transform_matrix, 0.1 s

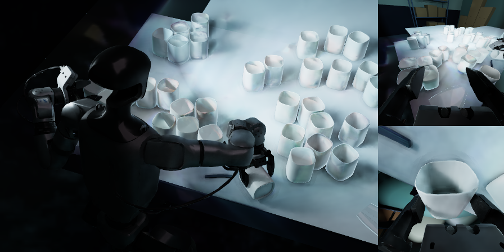R 264 -272 43, -18 -30 -94, 87 -50 0, 79. L 158 281 190, 89 -37 -26, -37 -93 4, 80. Camera -559 -606 1220, 55 40 -74, 58 -81 0
right matrix: 0.465 0.867 -0.178 0.264 0.812 -0.498 -0.304 -0.272 -0.352 -0.003 -0.936 0.043; gripper: 0.079
left matrix: 0.258 -0.369 0.893 0.158 -0.057 -0.928 -0.367 0.281 0.964 0.044 -0.261 0.190; gripper: 0.080

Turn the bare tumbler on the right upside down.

right matrix: 0.483 0.871 -0.094 0.265 0.858 -0.492 -0.149 -0.271 -0.176 -0.008 -0.984 0.044; gripper: 0.080
